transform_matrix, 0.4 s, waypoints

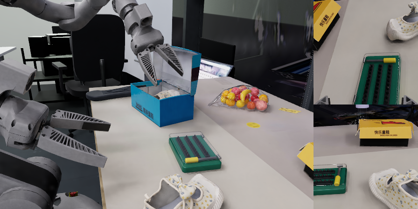R 335 -266 125, 93 -2 -38, -3 -100 -1, 119. L 510 -8 183, 35 -68 -65, -94 -23 -26, 74. Camera 372 -697 358, 14 93 -35, 99 -15 0
right matrix: 0.375 -0.025 0.927 0.335 -0.016 -1.000 -0.021 -0.266 0.927 -0.007 -0.375 0.125; gripper: 0.119
left matrix: -0.030 -0.937 0.347 0.510 -0.700 -0.228 -0.676 -0.008 0.713 -0.264 -0.650 0.183; gripper: 0.074

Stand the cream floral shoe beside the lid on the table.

left matrix: 0.208 -0.909 0.360 0.519 -0.907 -0.317 -0.276 0.081 0.366 -0.269 -0.891 0.156; gripper: 0.075
